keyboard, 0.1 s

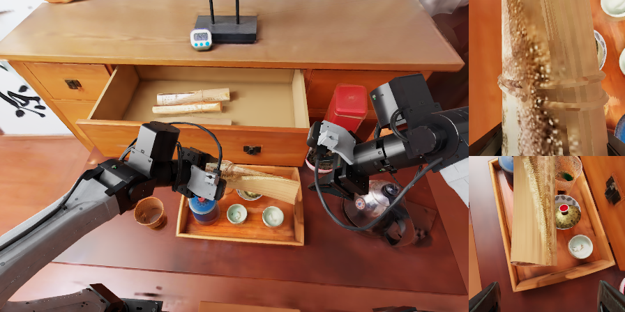R 156 432 248, -58 79 21, 31 -3 95, 66. L -67 520 308, 63 66 41, -24 67 -71, 56. Camera 698, -2 83 56, 100 3 0

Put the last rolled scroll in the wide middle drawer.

R> d10 f4 e1 x14 L> a4 r2 w4 x10
